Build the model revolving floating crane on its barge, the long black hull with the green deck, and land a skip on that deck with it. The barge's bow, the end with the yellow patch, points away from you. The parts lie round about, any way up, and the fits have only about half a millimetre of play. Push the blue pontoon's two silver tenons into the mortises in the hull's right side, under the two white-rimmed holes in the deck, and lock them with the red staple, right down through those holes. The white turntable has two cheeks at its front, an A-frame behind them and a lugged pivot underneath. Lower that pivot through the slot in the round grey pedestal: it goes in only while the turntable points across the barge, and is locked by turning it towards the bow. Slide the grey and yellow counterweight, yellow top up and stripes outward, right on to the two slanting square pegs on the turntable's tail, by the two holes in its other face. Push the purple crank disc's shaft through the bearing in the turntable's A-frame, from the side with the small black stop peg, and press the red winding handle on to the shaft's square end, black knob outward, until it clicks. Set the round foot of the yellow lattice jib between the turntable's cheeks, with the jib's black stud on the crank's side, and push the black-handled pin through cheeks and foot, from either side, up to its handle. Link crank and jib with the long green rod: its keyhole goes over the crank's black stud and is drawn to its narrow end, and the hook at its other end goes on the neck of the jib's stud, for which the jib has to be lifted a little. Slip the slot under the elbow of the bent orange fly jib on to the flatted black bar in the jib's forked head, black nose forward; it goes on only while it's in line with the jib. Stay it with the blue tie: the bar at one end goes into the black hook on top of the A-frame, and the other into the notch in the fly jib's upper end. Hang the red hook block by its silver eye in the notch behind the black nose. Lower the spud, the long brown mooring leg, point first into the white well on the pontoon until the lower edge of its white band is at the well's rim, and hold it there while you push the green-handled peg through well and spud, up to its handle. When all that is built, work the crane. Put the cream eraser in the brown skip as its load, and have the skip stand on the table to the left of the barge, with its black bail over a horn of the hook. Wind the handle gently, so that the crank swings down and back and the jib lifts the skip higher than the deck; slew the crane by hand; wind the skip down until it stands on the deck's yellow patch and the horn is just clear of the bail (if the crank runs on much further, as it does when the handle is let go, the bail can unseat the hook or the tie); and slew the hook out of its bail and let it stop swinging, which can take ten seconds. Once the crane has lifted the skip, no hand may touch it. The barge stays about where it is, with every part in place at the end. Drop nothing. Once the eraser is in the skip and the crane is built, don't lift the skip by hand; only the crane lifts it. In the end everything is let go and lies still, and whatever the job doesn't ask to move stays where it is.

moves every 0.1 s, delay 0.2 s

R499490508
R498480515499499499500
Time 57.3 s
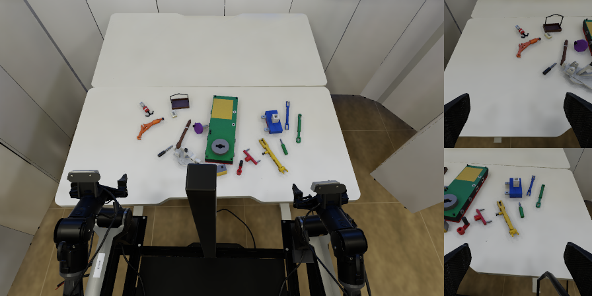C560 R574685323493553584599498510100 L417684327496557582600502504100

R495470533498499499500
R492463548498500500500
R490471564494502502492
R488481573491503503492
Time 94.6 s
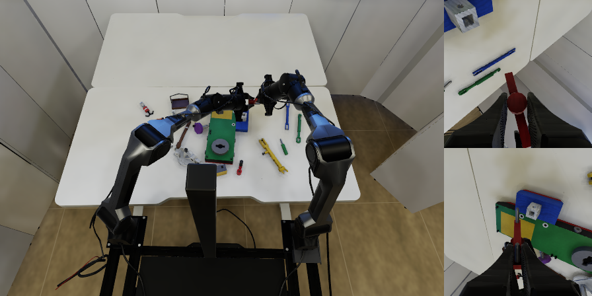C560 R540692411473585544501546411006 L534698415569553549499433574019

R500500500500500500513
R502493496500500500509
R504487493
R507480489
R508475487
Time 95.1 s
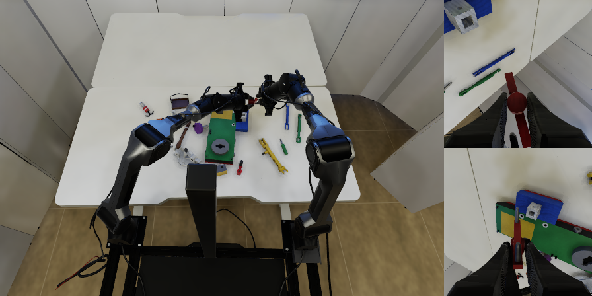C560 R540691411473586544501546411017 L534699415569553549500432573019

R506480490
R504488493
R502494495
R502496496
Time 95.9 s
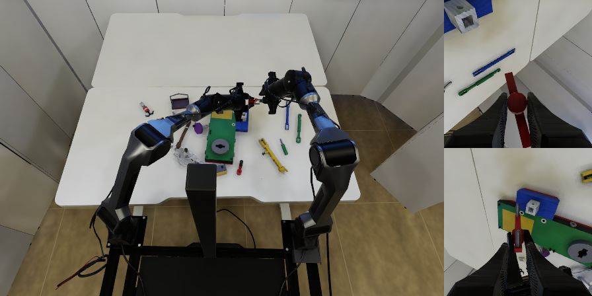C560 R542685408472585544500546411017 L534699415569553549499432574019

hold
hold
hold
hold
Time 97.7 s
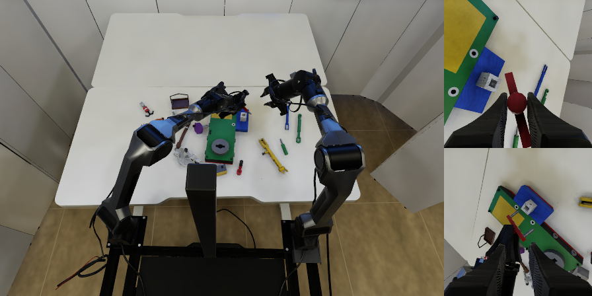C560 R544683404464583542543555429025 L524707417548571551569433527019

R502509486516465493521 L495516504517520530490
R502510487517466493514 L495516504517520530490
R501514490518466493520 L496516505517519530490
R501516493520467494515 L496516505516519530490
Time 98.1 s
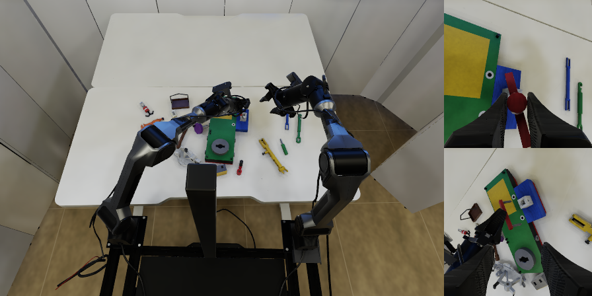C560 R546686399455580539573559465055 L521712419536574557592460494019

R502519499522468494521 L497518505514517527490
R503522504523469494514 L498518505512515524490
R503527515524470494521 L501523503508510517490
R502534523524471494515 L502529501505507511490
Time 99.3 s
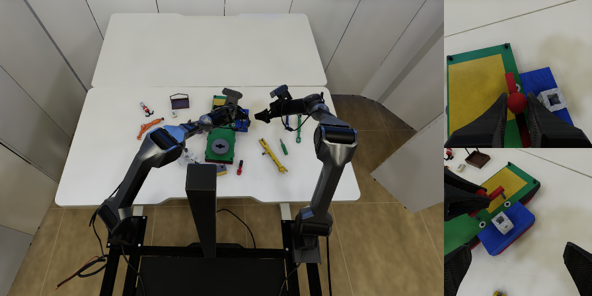C560 R548717420435565540564519575099 L518721422523571566594501466019

R502514512509496498500 L501503499
R501507507505499499500 L500502499
R501504505
R501504504
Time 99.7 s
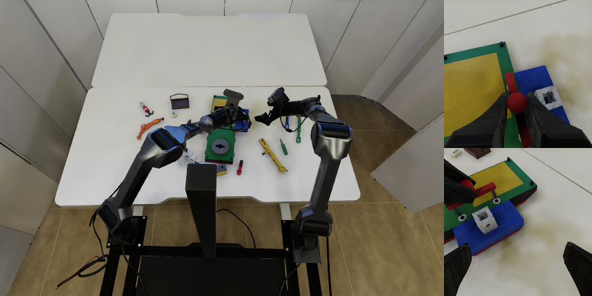C560 R549722423434563541558508581099 L519722422524571566594501465019

R500504503
R500504503
R500503502
R500502501
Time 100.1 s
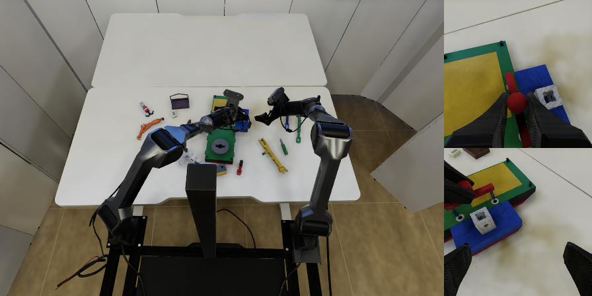C560 R549722424434562542558506581099 L519722422524571566594501466019

hold
hold
hold
hold
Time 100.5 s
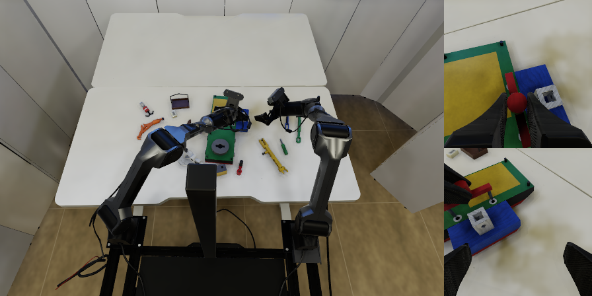C560 R549722424434562543558506581099 L519722422524571566594501465019

L499502501
L499503502500500499490
L499503502
L498504502
L498503502
L497503502
L497503502
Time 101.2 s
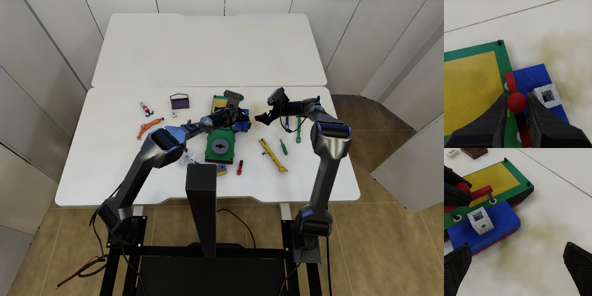C560 R549722424434562543558506581099 L519723422525571566594500465019

L497504502
L497504503
L498504503
L497504502
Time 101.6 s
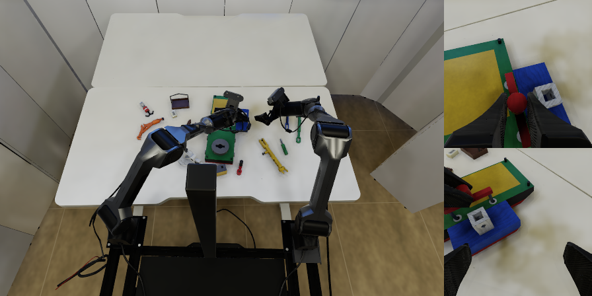C560 R549722424434562543558506581099 L519724422525571566594500465019

L497504502
L497504502
L497504502
L497504502
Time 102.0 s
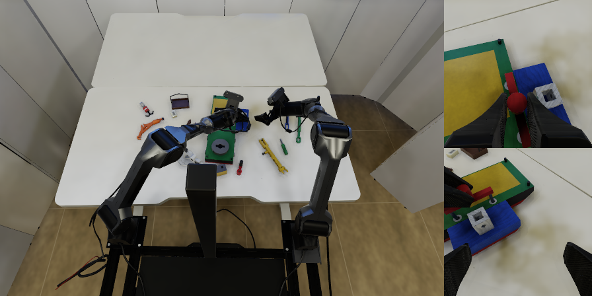C560 R549722424434562543558506581099 L519724422525571566594500465019

L497504502
L498503502
L498502501
hold
L499498501
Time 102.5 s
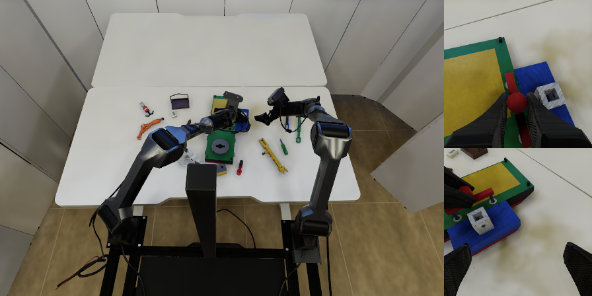C560 R549722424434562543558506581099 L519725422524571566594500465019

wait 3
L500502500
L500505500499499500490
L500506499
L500508500
L499510500
L499510500
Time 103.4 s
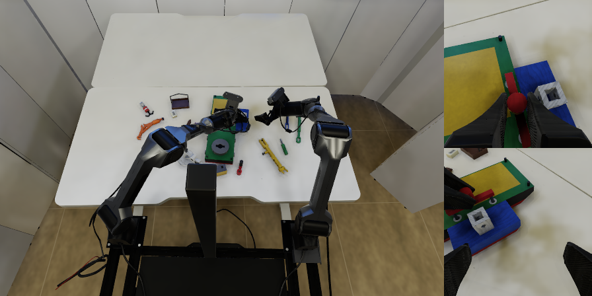C560 R549722424434562543558506581099 L519726422524571566594500465019

L500511500
L500511500
L500509500501500500490
L500506500
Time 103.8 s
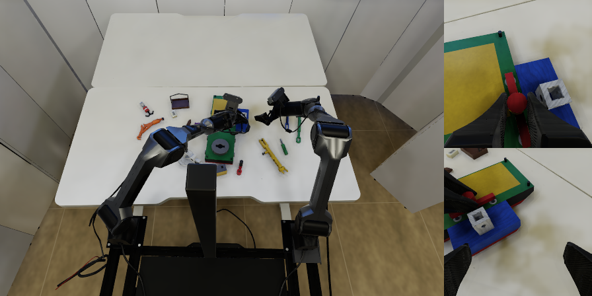C560 R549722424434562543558506581099 L519728422524572566594499466019

L500504500
L499502500
L500502500
L500502500
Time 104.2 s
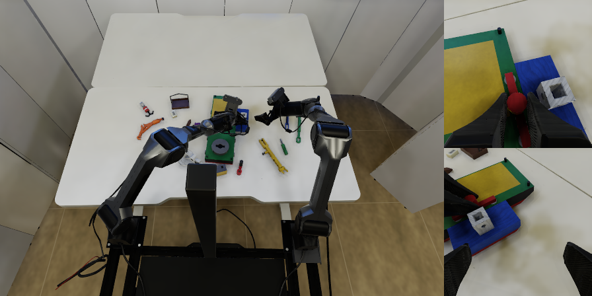C560 R549722424434562543558506581099 L519730422524571566594499466019

hold
hold
hold
L500501500500500500514
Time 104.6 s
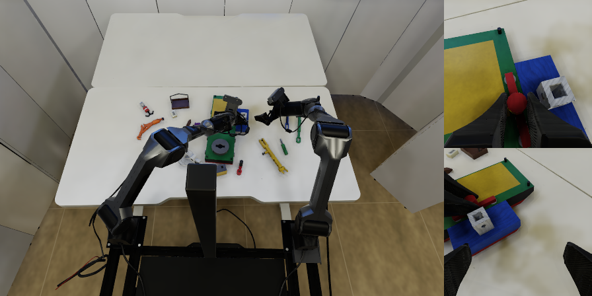C560 R549722424434562543558506581099 L519730422524571566594499466019

L500500500500500500512
L497491491500500500508
L495480482
L488468473500499499500
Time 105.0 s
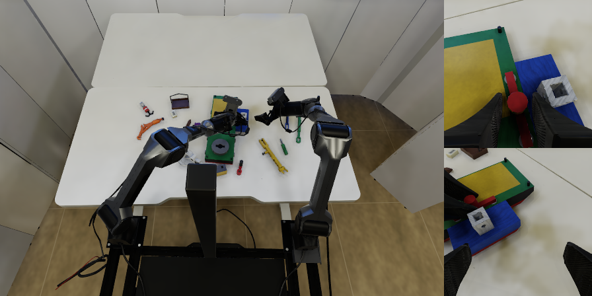C560 R549722424434562543558506581099 L518731422524571566594500466030

L486455469500499498500
L471449466499497498500
L459447465499495498500
R490494494497498499500 L447450465498493499512
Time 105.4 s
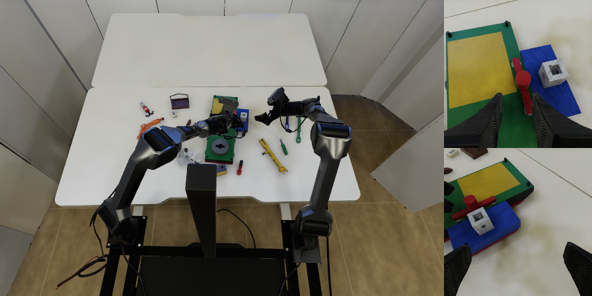C560 R549722424434562543558506581099 L513723414523572565594499467030

R480488487494496497500 L441453466497492500512
R468484474489492492500 L437458467497492502521
R458480464487488488500 L433461468497493504516
R450482453485487483487 L431466467496495506522
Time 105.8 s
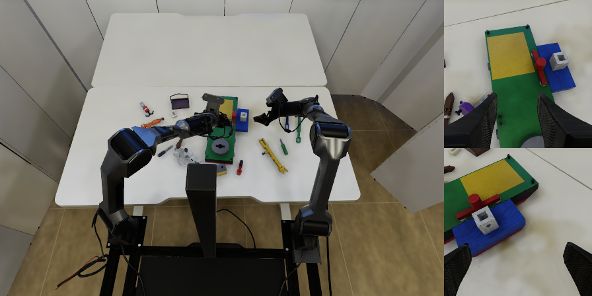C560 R546722422435565539558509581099 L498707403520573565596498472045

R446486445484487479487 L431468466496496506515
R443489443486489476476 L431471464495498507521
R443489444489492475482 L432473462495499507515
R443488447494496477474 L434473459494501506521
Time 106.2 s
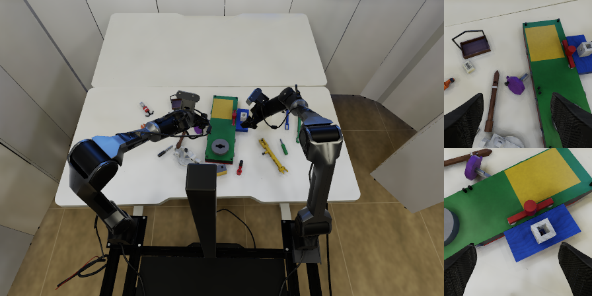C560 R528718408444581517547514587083 L475695393512576564598502479074

R443486450498499479482 L436474457494502504515
R443484453502502483474 L440471455497503501507
R442482455505505486482 L443469454500504498500
R440483457506509492486 L451468457506501495500
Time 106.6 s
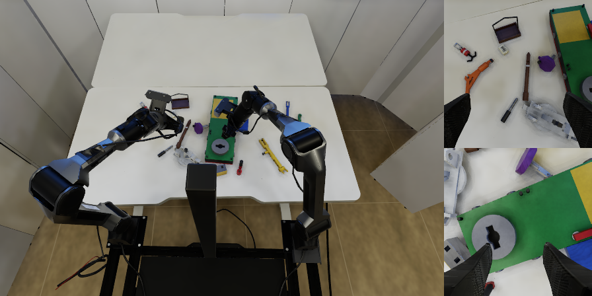C560 R507716390466594506544510589049 L452685382507580560598507479099

R438485458507511496494 L457468461511499492500
R440495466506514501500 L471480466512497492500
R441506473504516504500 L481490470511497493500
R457520488503512504500 L493496482507499495500
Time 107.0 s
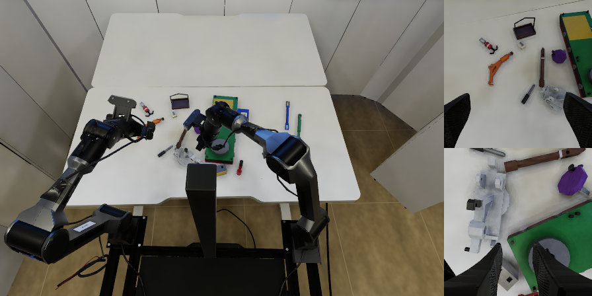C560 R485711374476596512551502586031 L434675369510575566598503482099

R472528502502508503500 L498496492504500497500
R486519509502504502500 L503495498503501499500
R493508509503502501500 L503495500
R496498507503501502500 L503496500
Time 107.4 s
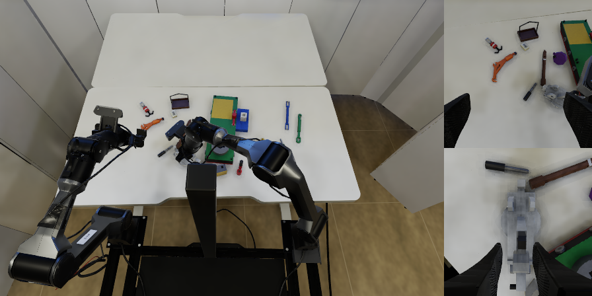C560 R472719368476596516561502580031 L430674363512570570599499485099

R497495506503500502500 L502496499
R497496505503500501500 L502497499
R498496505 L502498500
R498496504
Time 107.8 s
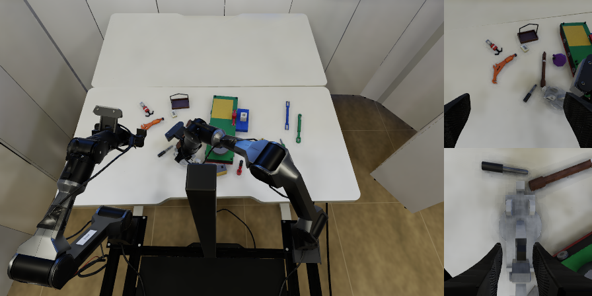C560 R471721369475596516561502579031 L430673363512569571599499485099

R498497503
R499498501
hold
hold
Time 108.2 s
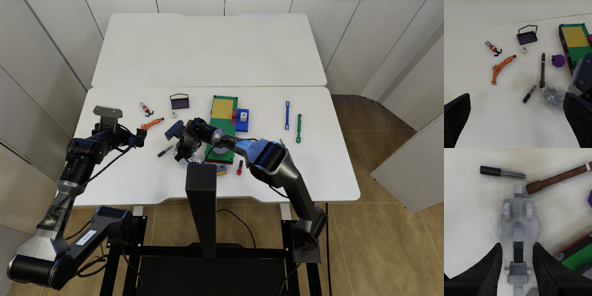C560 R471720370475595518561501579031 L430673363512569572599499484099

hold
R498508503
R496515504
R496516504
R496517503
R497515503
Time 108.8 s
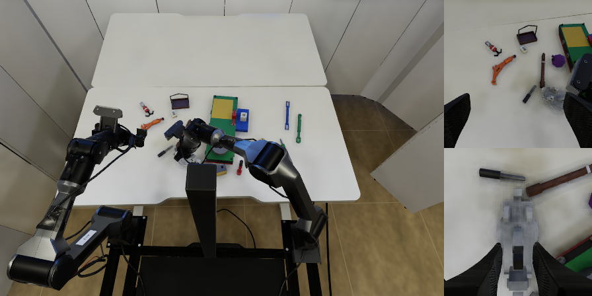C560 R470722371475595519561501579031 L430673363512569572599499484099

R497513503
R497512503
R498510503
R498509503500500501500
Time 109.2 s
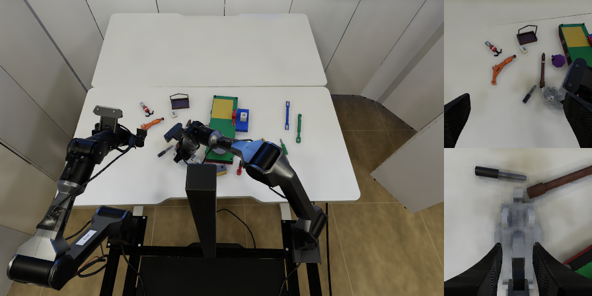C560 R469726372475595519561501579031 L430673363512569572599499484099

R498510503
R499510503
R501510501
R502507500
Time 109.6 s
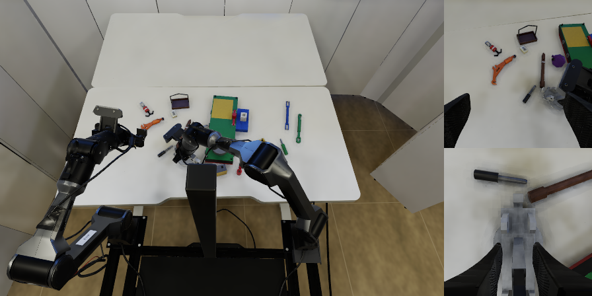C560 R467728373473594520561501579031 L430673363512569572599499484099

R503505500499501499469
R503505500499501499469
R503505500499500499484
R503505500499500499489
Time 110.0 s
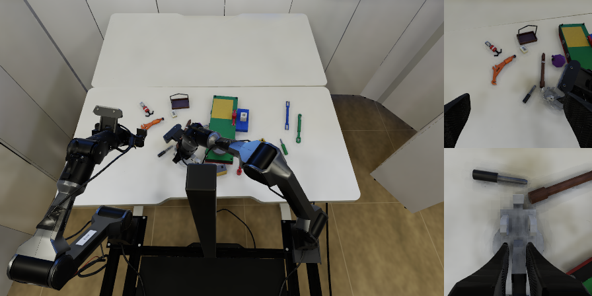C560 R467729373473594520561501579014 L430673363512569572599499484099

R502504500499500499489
R502504500499501499489
R502504500
R502504500
R502504500
R502503500
R502503500
R502503500
R502503500
R502503500
R501489499
R500475499500499500490
R509462502499493500490
R515449505499488502490
